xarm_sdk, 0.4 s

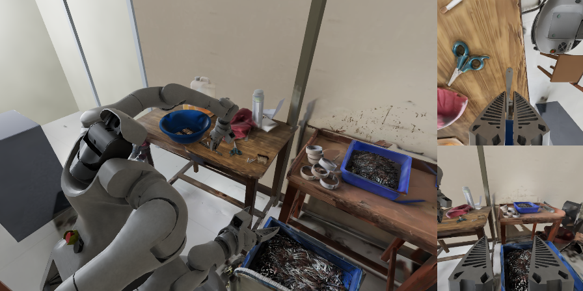R 341 -255 142, 94 1 -34, 1 -100 0, 119. L 623 292 47, -1 35 -94, -100 0 0, 18. Camera -147 -498 850, 59 57 -58, 70 -72 0
right.set_servo_cartesian([341.3, -255.1, 142.1, -179.7, -70.0, 0.1])
right.set_gripper_position(845)
left.set_servo_cartesian([622.9, 292.0, 46.6, 179.7, 20.4, -89.9])
left.set_gripper_position(130)

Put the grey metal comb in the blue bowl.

left.set_servo_cartesian([626.5, 251.0, 126.1, 179.7, 20.2, -104.0])
left.set_gripper_position(0)
